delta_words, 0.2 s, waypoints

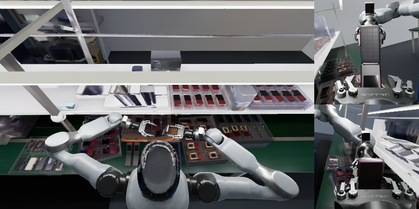R 65 836 459, -94 22 28, 24 -18 95, 53. L -8 891 485, 96 22 -17, -22 20 -95, 73. Camera 1282, 0 77 63, 100 0 0

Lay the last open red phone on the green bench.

R left 6 up 4 near 4 tipaway 1 tipright 2 close 16 L up 1 near 1 tipaway 1 tipleft 2 open 1
